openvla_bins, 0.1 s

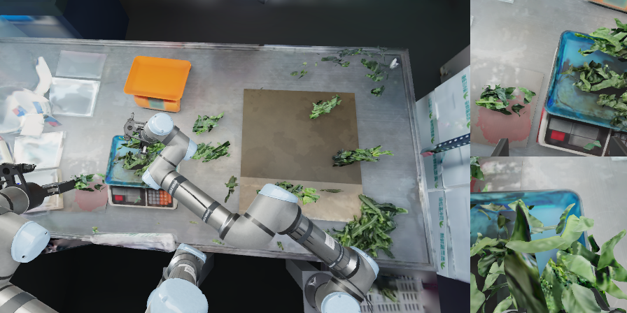R -416 -63 1062, -54 16 83, 9 -97 24, 53. L -574 93 786, -1 -13 99, 99 -17 -2, 87. Camera 1137, -5 -25 -97

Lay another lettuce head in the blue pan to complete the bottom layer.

128 128 128 128 128 128 156 128 128 128 128 128 128 254
